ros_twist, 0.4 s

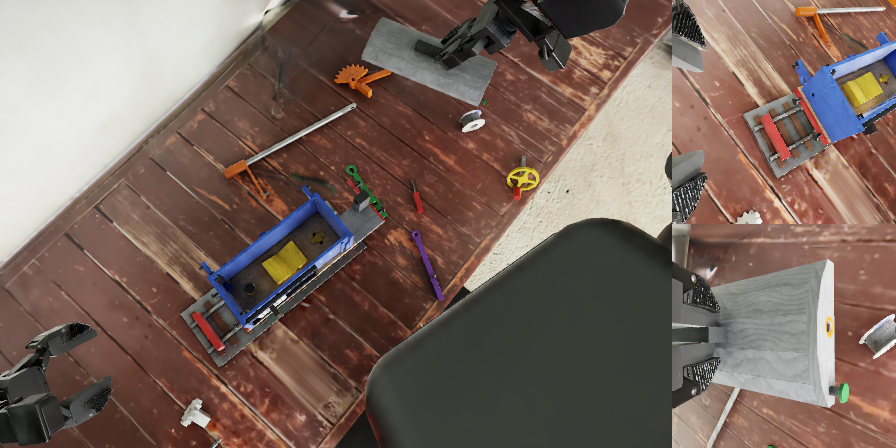R 389 -518 203, 48 13 -87, -26 96 0, 14. L 456 311 207, 2 -53 -85, -79 51 -34, 69. Camera 180 48 953, 18 -20 -96, -75 -66 0

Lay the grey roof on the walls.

right_twist: {linear: {x: -0.007, y: 0.120, z: 0.048}, angular: {x: 0.02, y: 0.00, z: 0.27}}
right_gripper: {position: 0.000}
left_twist: {linear: {x: 0.000, y: 0.000, z: 0.000}, angular: {x: 0.00, y: 0.00, z: 0.00}}
left_gripper: {position: 0.070}
